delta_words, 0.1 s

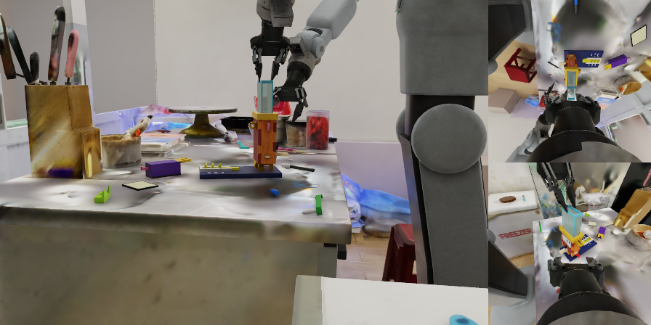R 94 106 1243, -35 71 -61, -87 0 50, 80. L 53 -4 1144, -7 76 65, -99 0 -11, 28. Camera 236, 0 18 98, 100 0 0

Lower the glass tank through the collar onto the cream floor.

R right 0 tipaway 0 open 1 L down 6 tipaway 0 close 28
